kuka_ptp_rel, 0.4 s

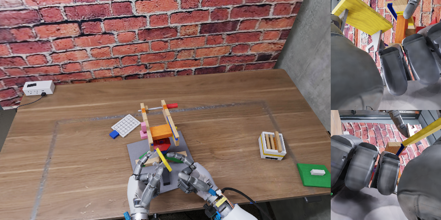R joints -82 -32 -28 -109 40 30 13, 355 -7 208, 3 89 46, -88 -19 44, 90, tips -72 -115 230, -70 -221 230, -26 -147 133, -5 -150 127, 11 -158 120. L joints 97 5 22 -114 -15 -32 6, 363 37 246, 39 -81 44, 88 20 -42, 61, tips -81 133 218, -81 207 218, -34 149 119, -14 153 120, 4 157 115. Camera 41 66 873, 64 -10 -76, -15 -99 0

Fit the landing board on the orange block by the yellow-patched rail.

R: GRIP(92.4)
L: PTP_REL {A1 -0.14, A2 0.00, A3 0.00, A4 1.30, A5 -1.10, A6 -0.84, A7 -0.58}
L: GRIP(18.9)
